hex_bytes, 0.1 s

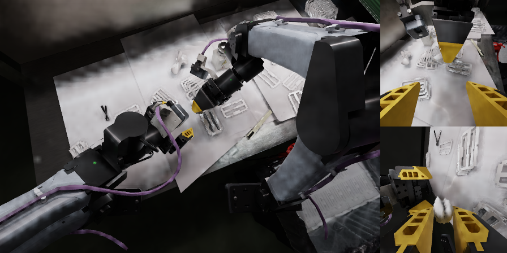R 22 461 196, -73 55 -40, 36 81 45, 28. L -31 460 160, 62 49 62, 66 11 -75, 76. Camera 573, 0 96 29, 100 0 0

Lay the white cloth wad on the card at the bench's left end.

800800800800800800BF280080E8187E182282A2E8
